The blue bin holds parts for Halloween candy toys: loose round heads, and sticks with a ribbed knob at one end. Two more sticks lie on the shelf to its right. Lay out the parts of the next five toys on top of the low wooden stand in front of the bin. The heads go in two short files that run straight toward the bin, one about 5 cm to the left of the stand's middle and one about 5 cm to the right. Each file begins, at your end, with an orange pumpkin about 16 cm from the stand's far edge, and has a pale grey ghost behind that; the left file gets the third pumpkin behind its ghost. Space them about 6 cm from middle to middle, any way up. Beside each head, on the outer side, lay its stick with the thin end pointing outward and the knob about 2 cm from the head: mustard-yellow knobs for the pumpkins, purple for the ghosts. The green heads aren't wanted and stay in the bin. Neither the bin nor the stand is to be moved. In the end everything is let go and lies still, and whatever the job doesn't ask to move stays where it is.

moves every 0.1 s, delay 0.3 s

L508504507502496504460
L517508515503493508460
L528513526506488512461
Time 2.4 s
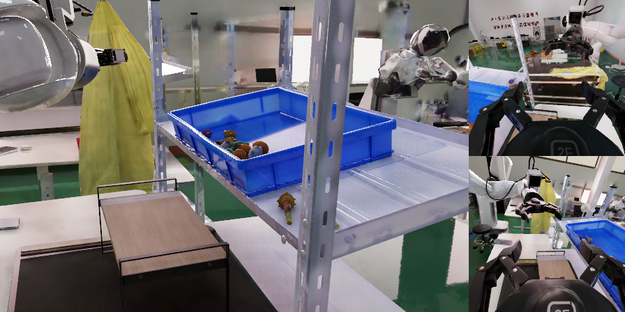C517 R434522456483512598597485519094e408522333 L430523475554508416416508447095e330525547

L536517533507485516481
L540517537508484517492
L541515537509484517500
L541513535509484516500
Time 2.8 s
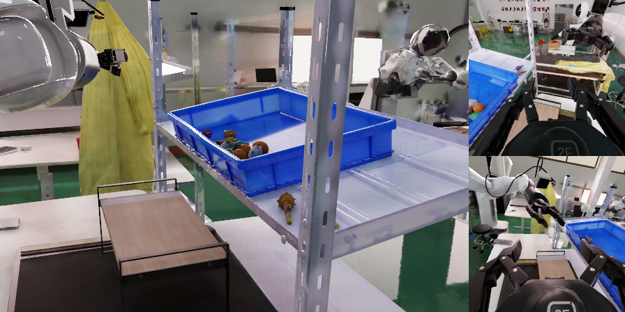C517 R434522456483512598597485519094e408522333 L440530484563524426425495434048e332519550

L541511533509485515500
L538512529509484514500
L537511527509483514500
L534512523510483513500
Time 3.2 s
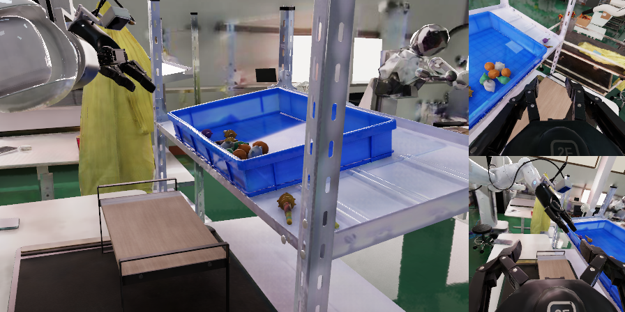C517 R434522456483512598597485519094e408522333 L456540499568550446446484417047e341508551

L533513521510483512500
L528512516510484510500
L524512513509484509500
L517509508508489506500
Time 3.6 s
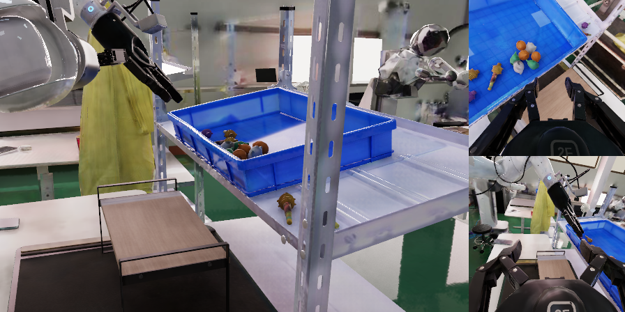C517 R434522456483512598597485519094e408522333 L468546510567567469471485405047e355499549

L511506503506493504500
L505503501503497502500e508488494
L502500499e501492499
L501498502
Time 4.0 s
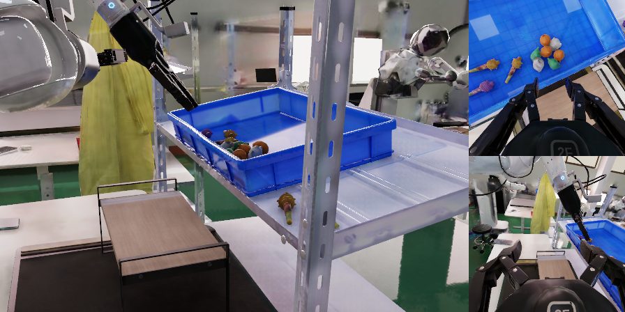C517 R434522456483512598597485519094e408522333 L477552516563577491493493400047e368492542

L500499502
hold
hold
hold
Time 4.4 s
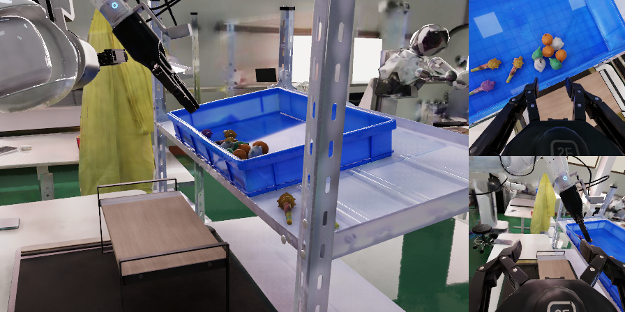C517 R434522456483512598597485519094e408522333 L477552516562578493494495400047e370490541

hold
L512503500498498498500
L523506500496496497500
L538514498493493495500
L548518497490492493500
L552525495490491493500
L553530496490490493500
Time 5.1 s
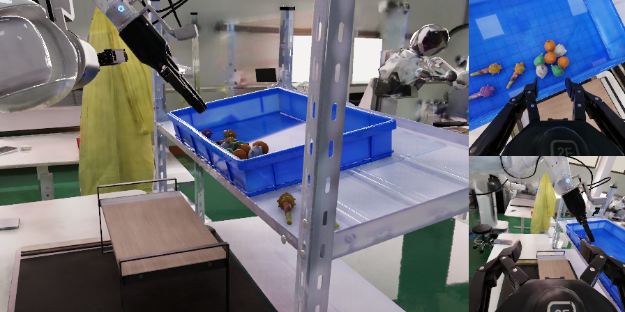C517 R434522456483512598597485519094e408522333 L484553517565575493499492400047e372492539

L546534491491493494500
L538538491492494495500
L527531492494496497500
L519523493497498498500
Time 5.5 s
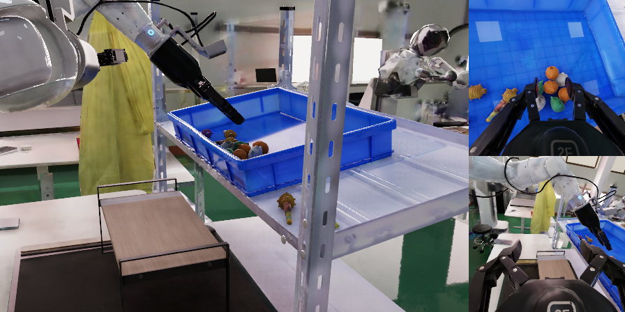C517 R434522456483512598597485519094e408522333 L506561517574566493510478403047e378502533

L512512495
L507509495
L504504496499500500460
L502502497499500500460
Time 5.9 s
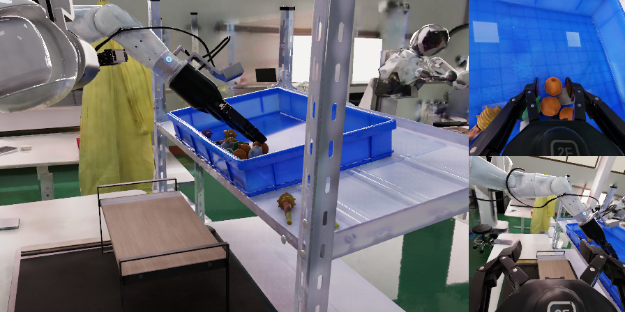C517 R434522456483512598597485519094e408522333 L516571516578562493514471405047e383509525

L500501498499500500466
L499503498500500501472
L498503498500500501473
L498503498500500501474
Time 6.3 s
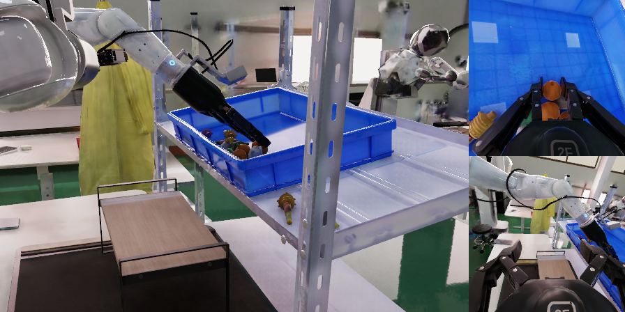C517 R434522456483512598597485519094e408522333 L518572515578562492514471405029e384509523

L498504499500500501474
L497490500500500500490
L497476499500500499490
L485461495
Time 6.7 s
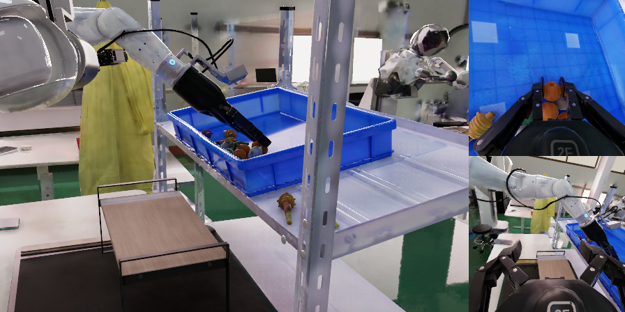C517 R434522456483512598597485519094e408522333 L518571515578562492514470406026e384509524

L473453491
L480470496
L495487503
L500497503
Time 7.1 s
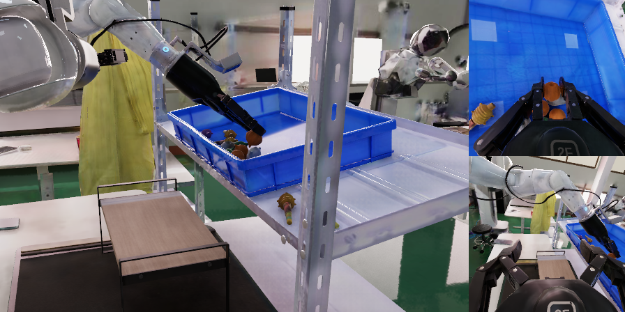C517 R434522456483512598597485519094e408522333 L513563512578562492515468406026e381507528

L501497501
L501497501500500499492
L501497501
L501498501
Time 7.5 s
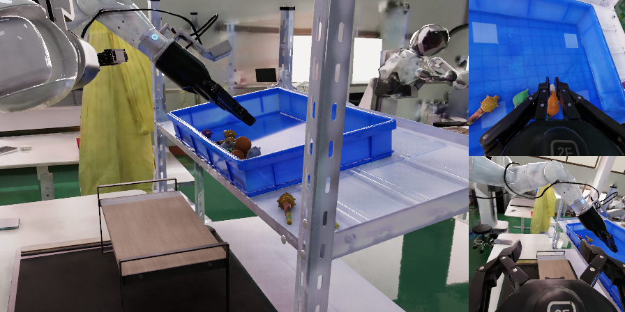C517 R434522456483512598597485519094e408522333 L509558512578561492514470406004e378505532

L500500500
hold
hold
hold
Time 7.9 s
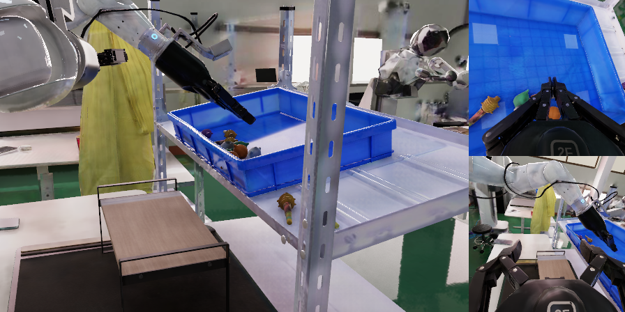C517 R434522456483512598597485519094e408522333 L509557512579561492514470406000e378505532

hold
L496500499503503500540
L492499499506506500540
L485500498510510501540
L481499498513512501524
L479498497515514500512
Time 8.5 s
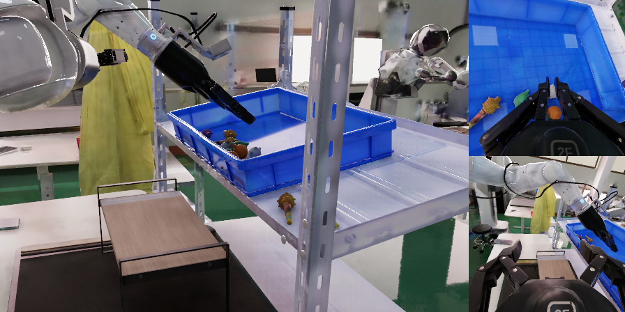C517 R434522456483512598597485519094e408522333 L509557511579561491511473404018e377505533

L478498497516515500505
L479498498514513501500
L482497499512511501500
L487497499509508500500
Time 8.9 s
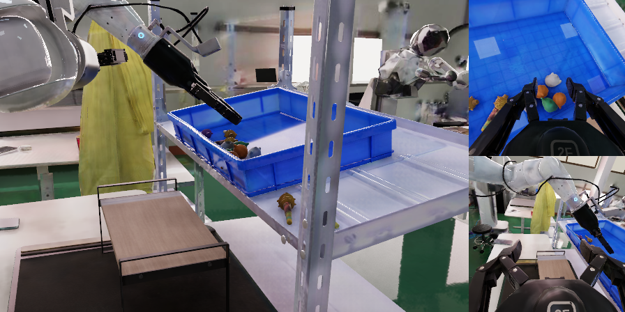C517 R434522456483512598597485519094e408522333 L501557510577563489492492401051e374503536

L491499500506506500500
L495500500503503500500
hold
hold
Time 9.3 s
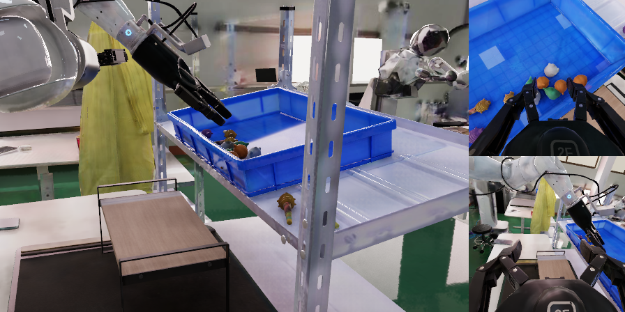C517 R434522456483512598597485519094e408522333 L495557509575565488478508403052e371500539

hold
hold
hold
hold
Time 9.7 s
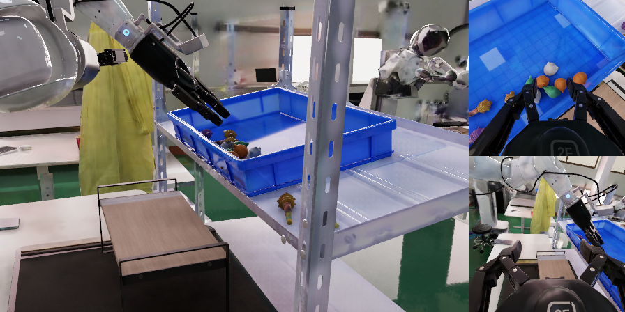C517 R434522456483512598597485519094e408522333 L494556509574566488476509403052e371500539

L510510498499500501500
L521520497
L531533491498500502500
L537541488497500502500
L531536488497500501500
L522527489497499500500
L514515492
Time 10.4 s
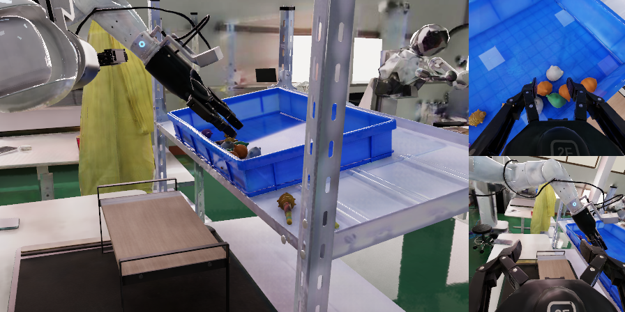C517 R434522456483512598597485519094e408522333 L503565509574566488476509403052e377503534

L508509493499500499500
L504503495499500499460
L501502497500500500460
L500500499500500500460
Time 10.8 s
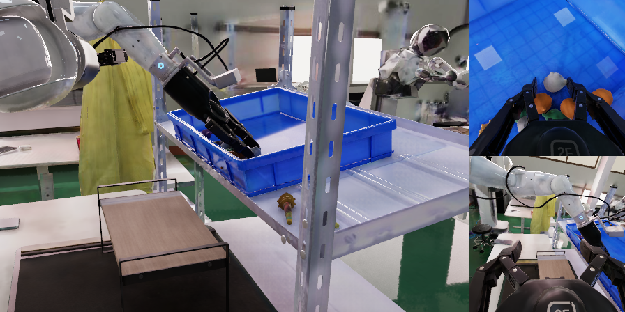C517 R434522456483512598597485519094e408522333 L511575506574566487476507403052e383507525

L500500499500500500468
L500500499500500500468
L500501499500500500468
L499487499
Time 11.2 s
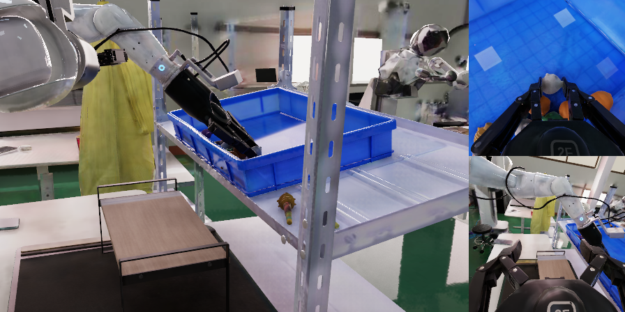C517 R434522456483512598597485519094e408522333 L512575506574566487477507403033e383507525

L498473499499500498490
L486459495
L471456491
L480473495
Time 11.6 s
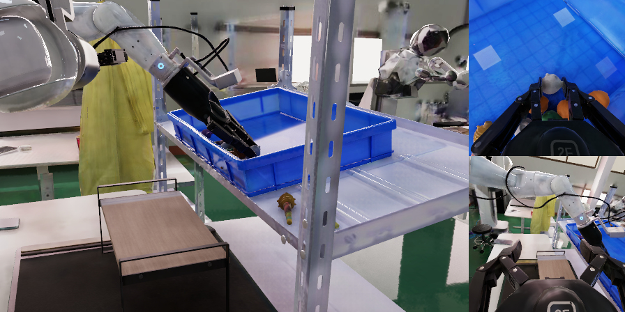C517 R434522456483512598597485519094e408522333 L511572505574566486477506403033e383506526

L494490502
L499500503
hold
hold
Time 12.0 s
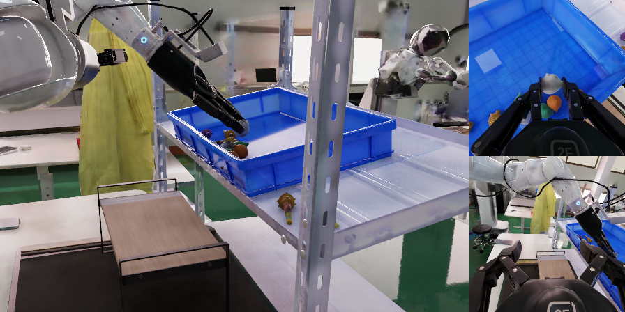C517 R434522456483512598597485519094e408522333 L504560502575564486477506403033e378502533

hold
L488496495500502501504
L475493490500504502500
L457490484498509505500
L446490480497512507500
L448507481497513507500
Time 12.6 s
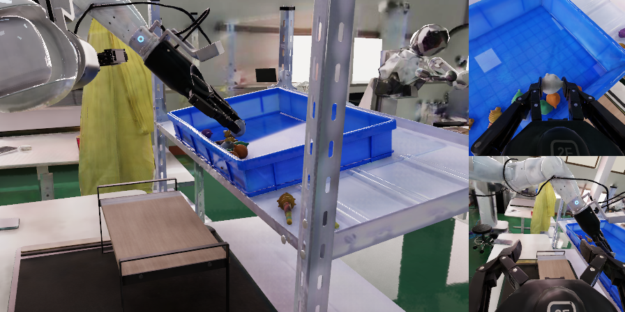C517 R434522456483512598597485519094e408522333 L501559501574565485475506403033e376501534

L452527479498514507500
L462550481498511506500
L474560481498509503500
L476565480498508503500
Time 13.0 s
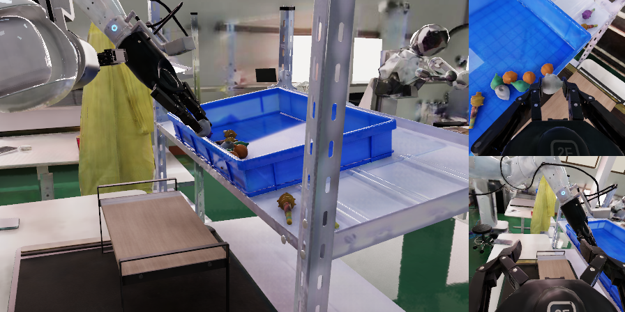C517 R434522456483512598597485519094e408522333 L481560492564571470457500410033e369500540

L473565478498507503500
L473560480499506503500
L472558481500506502500
L482544488500504501500
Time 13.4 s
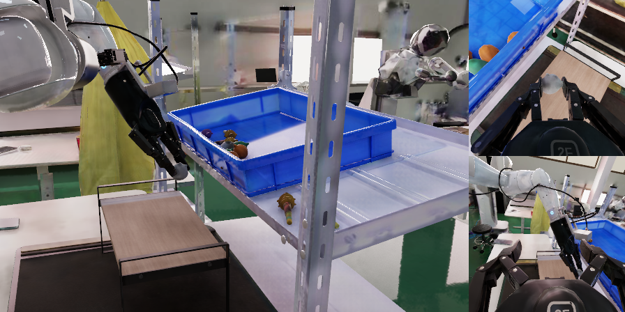C517 R434522456483512598597485519094e408522333 L470582484556573460445497417033e364511541

L490534494500502501500
L498519498
L499512497
L500506499500500499514
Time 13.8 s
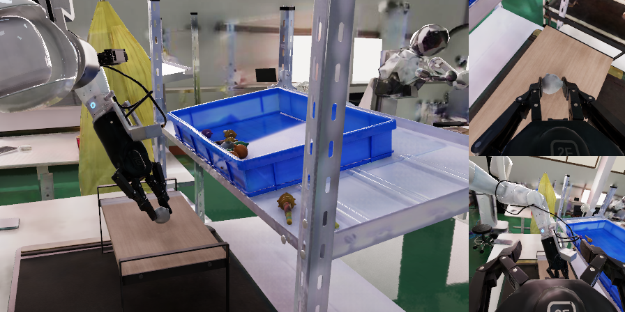C517 R434522456483512598597485519094e408522333 L462603478552574457439497421033e360522539

L500503499500500500512
L500501499500500500509
hold
hold
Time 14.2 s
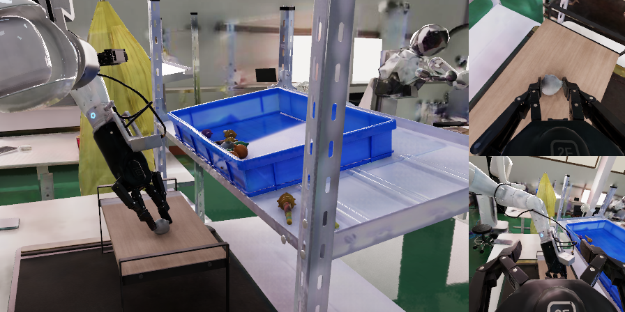C517 R434522456483512598597485519094e408522333 L461606478552574457439497421039e359524538

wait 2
L496488506499499502500
L491475511497497503500
L501457527495489504508
L510448539493483505508
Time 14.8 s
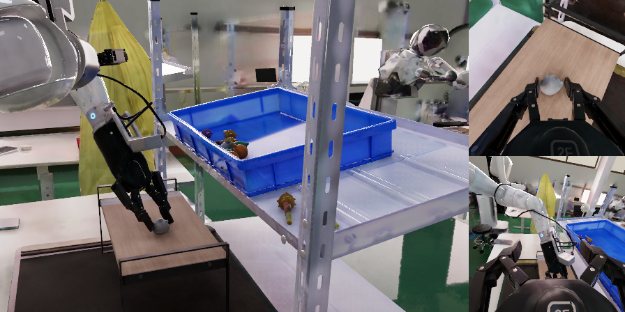C517 R434522456483512598597485519094e408522333 L461606478551574457439496421044e359523539

L517442545494481504506
L518442546494480504500
L515441546495480503500
L513439545496479503500
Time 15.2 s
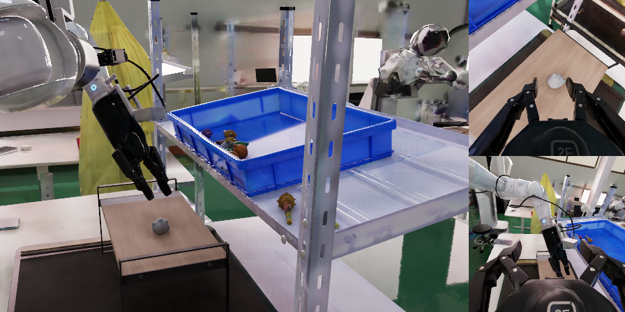C517 R434522456483512598597485519094e408522333 L461590488553575459454484412051e358515544

L518444545497478501500
L525446545498477499500
L533466542498478500500
L540482538497479500500
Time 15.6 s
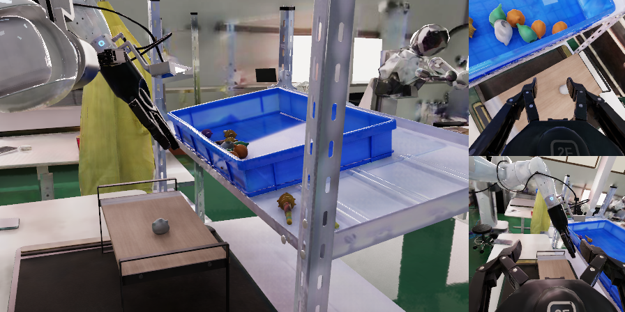C517 R434522456483512598597485519094e408522333 L467568505559575470485474405052e358502547

L532498524497485501500
L523505514497491501500
L511505506498496501500
L504501502
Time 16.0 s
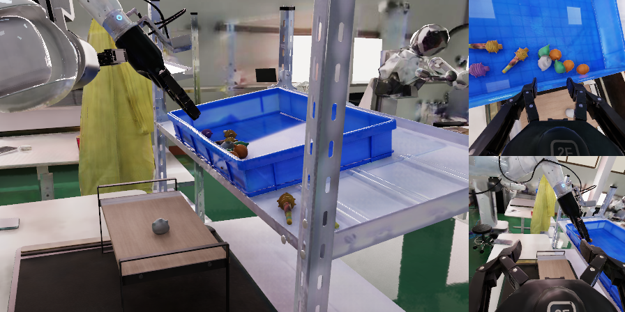C517 R434522456483512598597485519094e408522333 L480557522565575487515470406052e364495545

hold
hold
hold
hold
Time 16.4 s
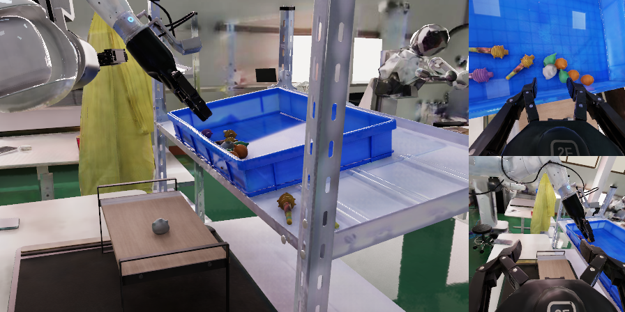C517 R434522456483512598597485519094e408522333 L484558525565575489521468408052e368495542

L507510499503503501494
L514519497506507501494
L521531493508509501500
L524539491509510501500
L520535491507507501500
L515525493504504500500
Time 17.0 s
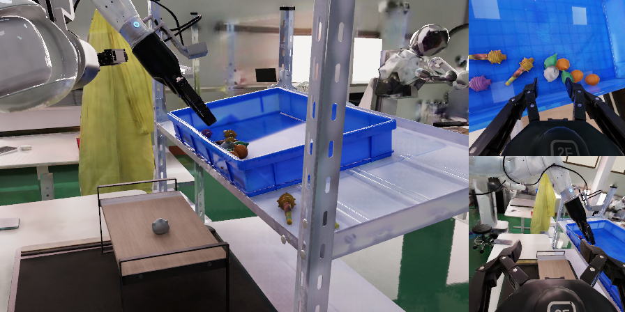C517 R434522456483512598597485519094e408522333 L488563525564576489514475404047e372495539

L510514496502502500500
L506510498
L504504499500501500460
L501502499500501500460
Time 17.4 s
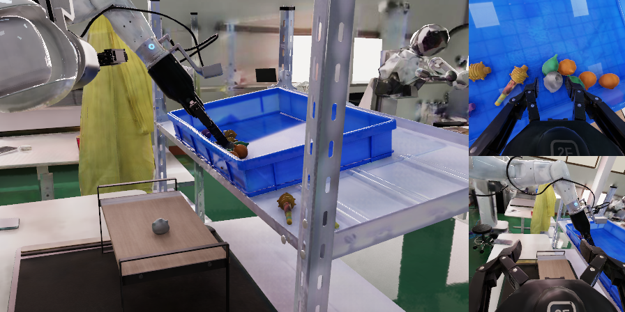C517 R434522456483512598597485519094e408522333 L495574522563577490505483402046e379499532

L500500500500500500463
L500500500500500500463
L500500500500500500463
L500487500500499499490
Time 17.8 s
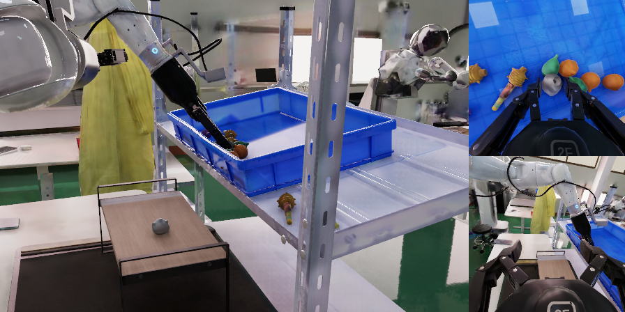C517 R434522456483512598597485519094e408522333 L496576522562578490504484401039e381499531

L499473499500499498490
L490457497
L479450495500500498490
L486467498
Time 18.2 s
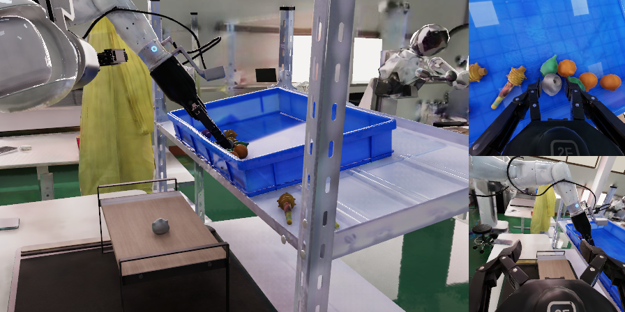C517 R434522456483512598597485519094e408522333 L496573521563577490505483402039e380498532

L496488503
L499499502
hold
hold
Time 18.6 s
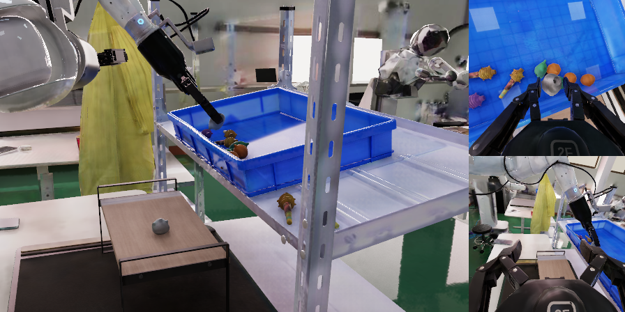C517 R434522456483512598597485519094e408522333 L491559519564576490504483402039e375493537

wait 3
L490494495500502500504
L480488489
L465492481499505502500
L455500477499508503500
L452521479498508506500
L455538482497509508500
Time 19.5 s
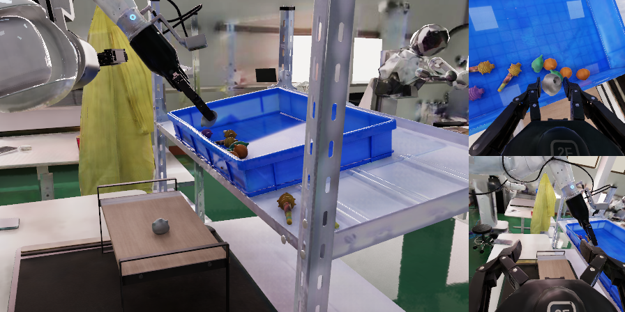C517 R434522456483512598597485519094e408522333 L485557516564576488502483402039e372492539

L461552486497508508500
L467557488497506507500
L471561489498506506500
L473562489498507506500
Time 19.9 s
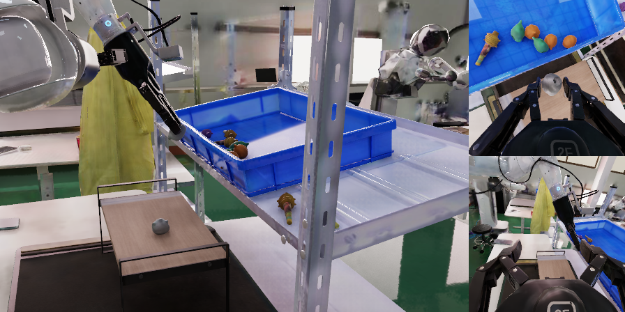C517 R434522456483512598597485519094e408522333 L468566507555580479491480402039e364496544

L477559491500506504500
L482556493500505502500
L488544494501504500500
L493533498
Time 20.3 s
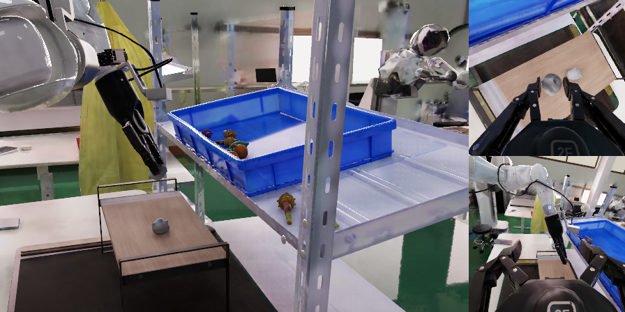C517 R434522456483512598597485519094e408522333 L457588503547584472483478404039e360506545

L497519498
L499513499
L500507499500501500514
L500504499500501500512
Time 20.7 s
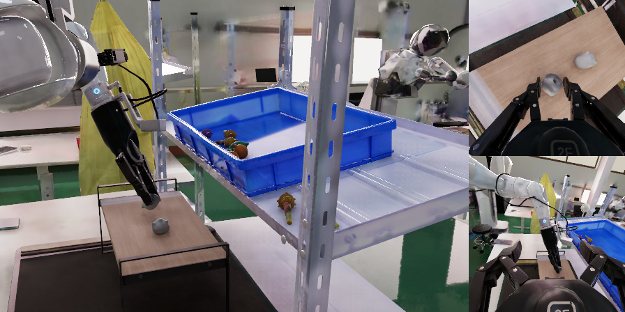C517 R434522456483512598597485519094e408522333 L454603502546584471479479404039e357514544

L500502498500500500509
L500501498
L499501498
L499501498
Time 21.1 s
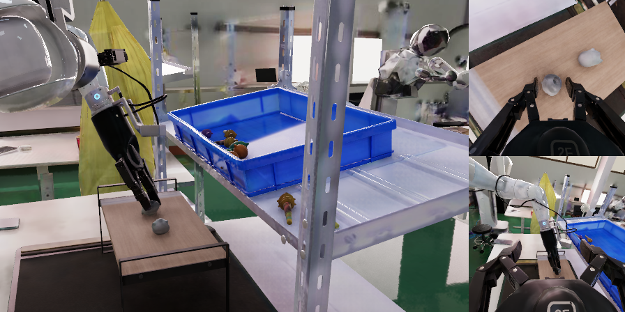C517 R434522456483512598597485519094e408522333 L454606502546584471479479404049e356515544

hold
hold
hold
hold
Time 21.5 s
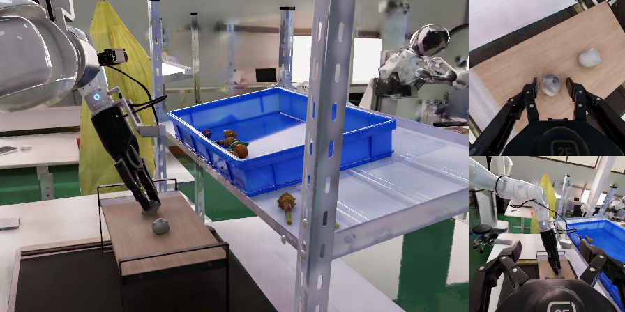C517 R434522456483512598597485519094e408522333 L453606502546584471479479405050e356515544

L497489504500500501500
L493478508500499502500
L502458513501497502494
L510445514502495502494
L523436511503494499493
L528436508504494497500
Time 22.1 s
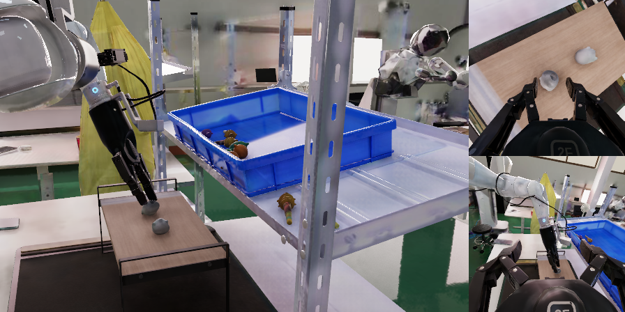C517 R434522456483512598597485519094e408522333 L451601503543586472481478404049e357512545

L534438507505493495500
L537440506505493493500
L542447506504493490500
L546452508504492488500
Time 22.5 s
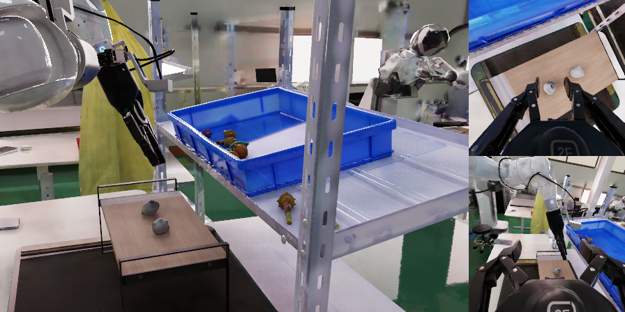C517 R434522456483512598597485519094e408522333 L459578508546586479490482402042e364499544

L548474506504492488500
L549492503505493489500
L532508499505495494500
L519511495505496497500
